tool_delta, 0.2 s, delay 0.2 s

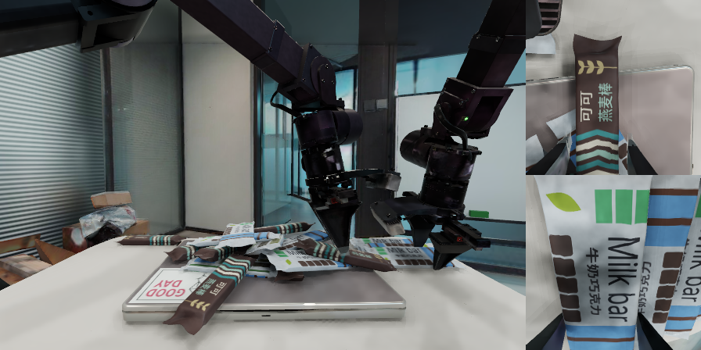R 291 159 413, 2 96 27, 2 -27 96, 49. L 113 118 357, 21 98 -6, -8 -5 -100, 43. Camera 181, 0 5 100, 100 0 0

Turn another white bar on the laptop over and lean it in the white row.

R500499500500500500457 L497500511500498500499
